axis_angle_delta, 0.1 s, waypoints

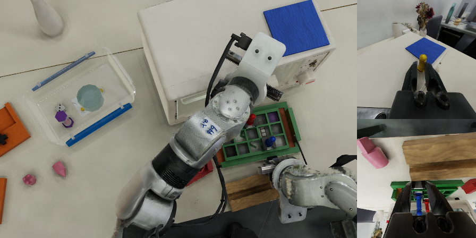R 220 -197 26, 36 -1 -93, 3 100 1, 25. L 385 -192 208, 66 -64 -39, -70 -72 1, 10. Camera 142 16 819, 25 -5 -97, -21 -98 0

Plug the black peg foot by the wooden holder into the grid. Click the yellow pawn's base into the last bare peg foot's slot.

right position: -0.3 0.0 1.6; rotation: 0.61 -0.70 0.38 0.4; gripper: 0.0
left position: 0.1 0.1 -0.1; rotation: -0.09 -0.95 -0.29 0.3; gripper: 0.0
